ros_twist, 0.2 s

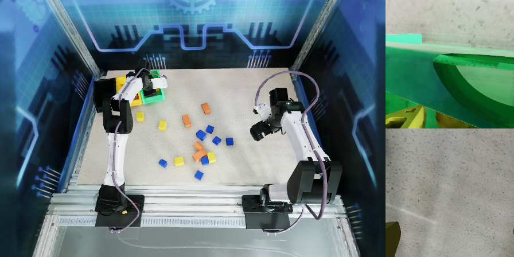R 279 -311 150, 24 -1 -97, 46 -88 12, 88. L 612 231 32, 49 -5 -87, -86 -23 -47, 41. Camera -159 -27 943, 49 3 -87, 1 -100 -3

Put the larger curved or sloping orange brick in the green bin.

right_twist: {linear: {x: 0.000, y: 0.000, z: 0.000}, angular: {x: 0.00, y: 0.00, z: 0.00}}
right_gripper: {position: 0.088}
left_twist: {linear: {x: -0.061, y: -0.012, z: 0.087}, angular: {x: 0.03, y: 0.07, z: 0.02}}
left_gripper: {position: 0.041}
